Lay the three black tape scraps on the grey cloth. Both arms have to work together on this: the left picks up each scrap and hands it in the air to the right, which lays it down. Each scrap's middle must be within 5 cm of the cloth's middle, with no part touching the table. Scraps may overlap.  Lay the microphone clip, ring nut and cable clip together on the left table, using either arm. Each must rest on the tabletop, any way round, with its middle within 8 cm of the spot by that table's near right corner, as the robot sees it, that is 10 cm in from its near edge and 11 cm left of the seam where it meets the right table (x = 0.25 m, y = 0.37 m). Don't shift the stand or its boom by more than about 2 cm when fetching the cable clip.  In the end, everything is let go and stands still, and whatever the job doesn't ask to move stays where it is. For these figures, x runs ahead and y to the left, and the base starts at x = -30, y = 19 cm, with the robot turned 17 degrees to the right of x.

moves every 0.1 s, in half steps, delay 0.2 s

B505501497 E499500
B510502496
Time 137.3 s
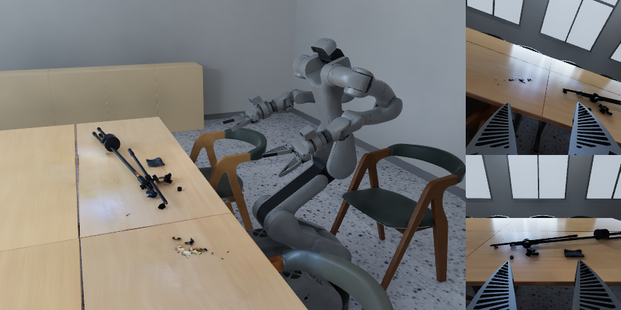C520 R490650771411532467465499593119e654612808 L540655649413537468456467583119e688610722 E500539

B514503495
B518503494
B520504494
B521505494
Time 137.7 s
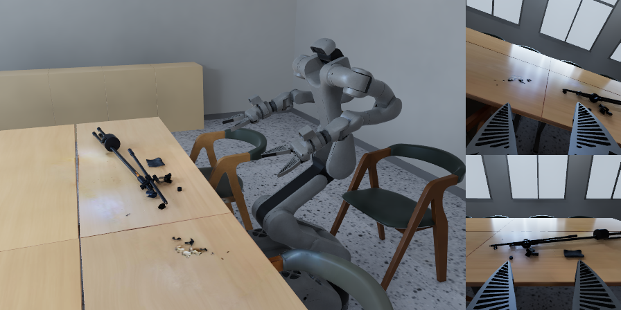C520 R489650770411532467465499594119e654612807 L539655649413537469456467583119e686610721 E500539

B521505494
B521505494
B521505494
B521505494
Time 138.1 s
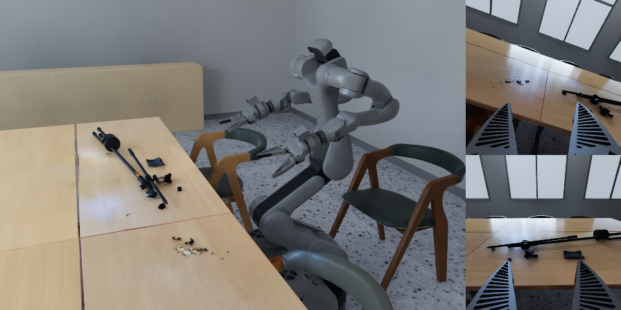C520 R485650769411532468466499594119e650612804 L533655647412537470457467584119e682610717 E500539

B521506494
B521506494
B521506494
B521506494
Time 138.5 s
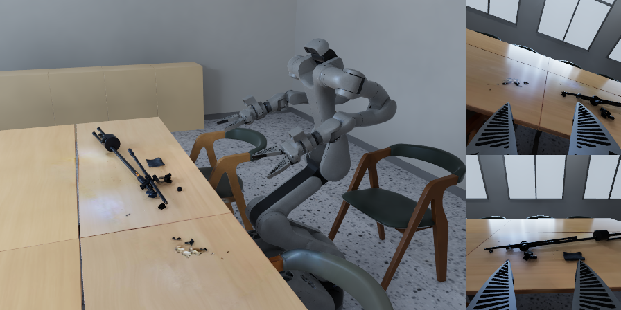C520 R481650768410532469467499594119e647612801 L528655645412537471458467584119e677610714 E500539

B521505494
B522505494
B522505494
B522505494
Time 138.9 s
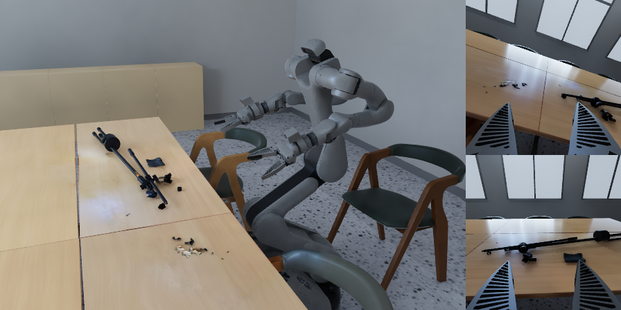C520 R478650766410532470468499595119e643612797 L523655643412537472459467585119e673610710 E500539

B521505494
B521506494
B521506494
B521506494
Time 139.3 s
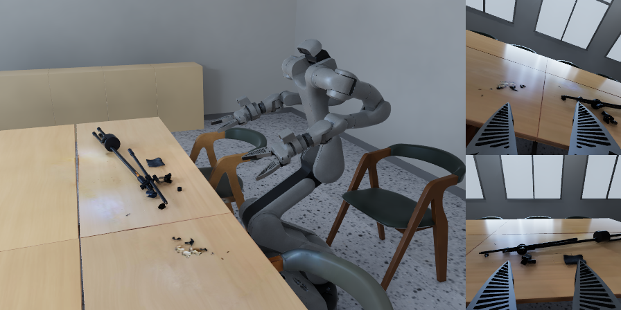C520 R474650765410532471469499595119e640612794 L518655641411537473460467585119e669610707 E500539

B521505494
B521505494
B521505494
B521505494
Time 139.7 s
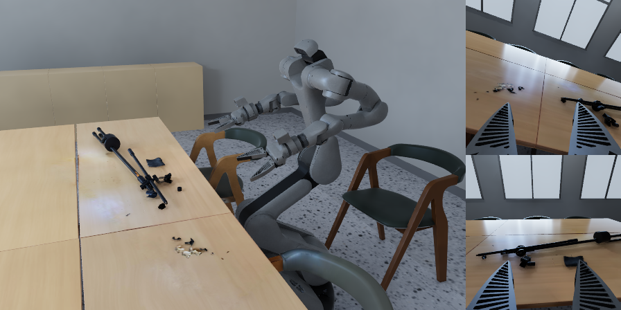C520 R470650763409532472471499596119e636612790 L512655639411537474461467586119e664610702 E500539

B521506494
B521506494
B521506494
B521505494
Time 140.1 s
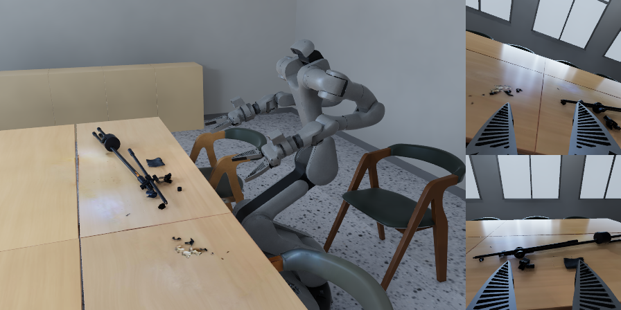C520 R466650762409532473472499596119e633612787 L507655637411537475462467586119e659610699 E500539

B521505494
B521505494
B521505494
B521506494
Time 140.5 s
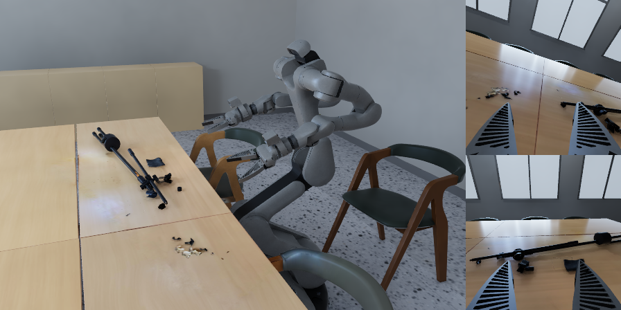C520 R462650761409532474473499596119e629612784 L502655635410537476463467587119e655610695 E500539

B521506494
B522506494
B522506494
B522505494
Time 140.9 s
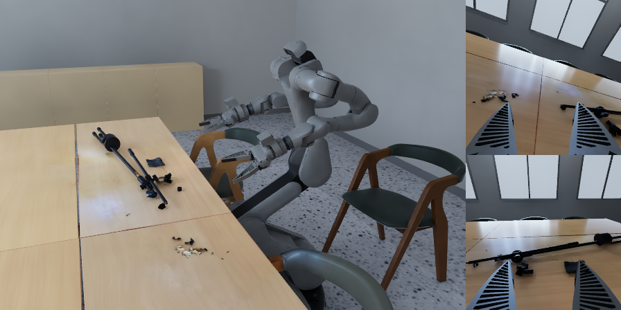C520 R458650760408532475474499596119e626612781 L497655634410537477464467587119e650610692 E500539

B521505494
B516504495
B511504497
B507503498
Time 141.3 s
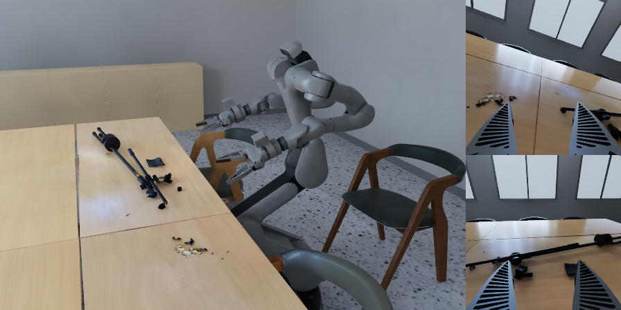C520 R454650758408532476475499597119e622612778 L491655632410537478465467587119e645610689 E500539

hold
hold
hold
hold
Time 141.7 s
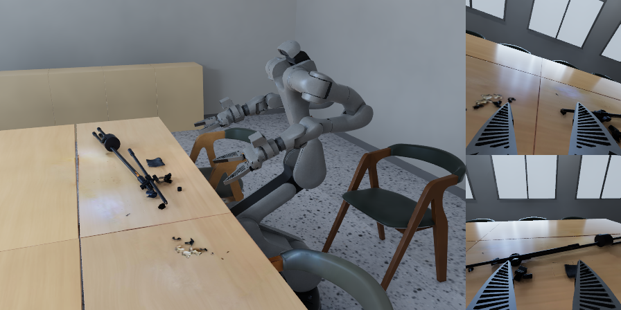C520 R452650758408532477475499597119e620612776 L489655631410537478465467588119e643610687 E500539

hold
L496500493499504498460
L491502486495508495460
L475498474492518492460e486566412
L465498459488526489475e467590371
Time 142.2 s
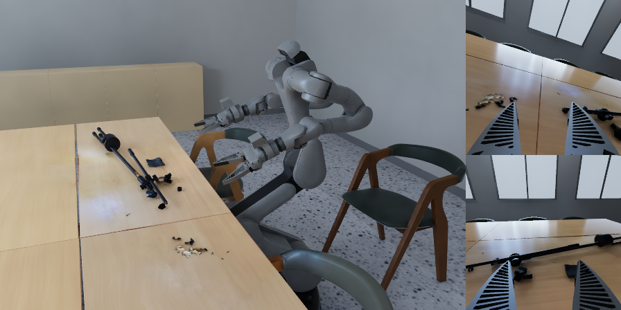C520 R452650758408532477475499597119e620612776 L489656629410539479466469588087e642613683 E500539

L446496442479538485484
L435498429476546480500
L426494415473552477500
L426494404469556474500e404426227
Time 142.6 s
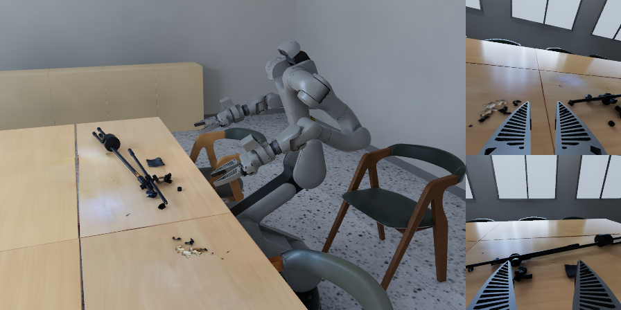C520 R452650758408532477475499597119e620612776 L485658620412546490478479595049e636627663 E500539

L434500404468558470500e411352251
L440504404465562467500e398310289
L449508410464566463500e374294335
L459512412462568460500e351296381
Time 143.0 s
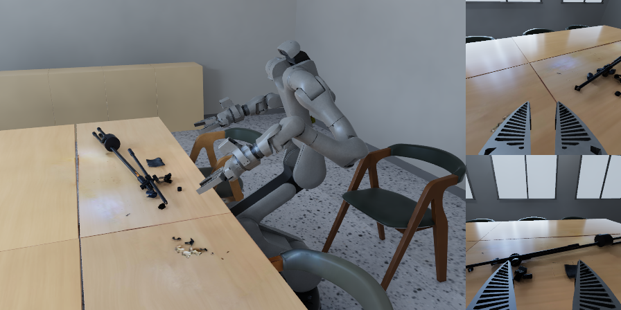C520 R452650758408532477475499597119e620612776 L472660603423563512514498599049e615616613 E500539

L471514423464568459500e333302424
L477510431464568461500e321330464
L484502439466566461500
L482484436466570463500e330426479
